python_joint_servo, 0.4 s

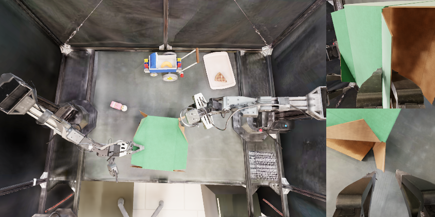R joints -3 -19 39 6 40 -31, 9 -118 157, -4 49 -87, 91 38 17, 27. L joints -37 -12 48 80 28 -11, -148 99 149, -4 -81 -59, 3 59 -81, 2. Camera -144 -1 987, 21 1 -98, 2 -100 -1
right.servo_j([-0.056, -0.337, 0.677, 0.103, 0.702, -0.546])
right.gripper.move(0.027)
left.servo_j([-0.648, -0.204, 0.841, 1.390, 0.484, -0.195])
left.gripper.move(0.002)

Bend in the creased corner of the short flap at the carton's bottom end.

right.servo_j([-0.065, -0.325, 0.675, 0.086, 0.700, -0.520])
right.gripper.move(0.028)
left.servo_j([-0.644, -0.204, 0.833, 1.411, 0.474, -0.208])
left.gripper.move(0.000)
